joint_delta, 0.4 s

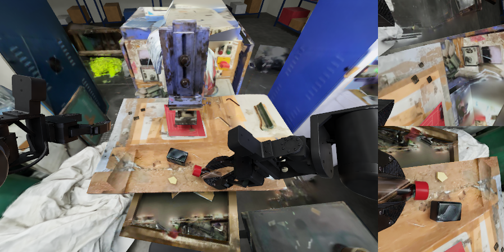R joints -41 -60 62 -136 -48 51 15, 312 -36 43, 13 64 -76, 98 -21 0, 35. L joints 2 23 20 -136 6 78 -33, 478 350 116, 78 -18 -60, -23 -97 -2, 105. Camera 151 30 482, 63 0 -78, 0 -100 0

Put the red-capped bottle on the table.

R498513499518499501493465
